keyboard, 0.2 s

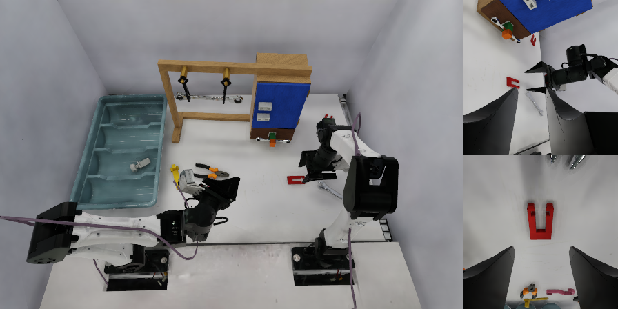R 285 877 469, -2 100 1, 3 1 -100, 65. L 9 706 346, 32 10 94, 48 -87 -7, 35. Camera 942, 1 85 53, 100 -1 0

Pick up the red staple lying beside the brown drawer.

R> f14 w2 i1 x6
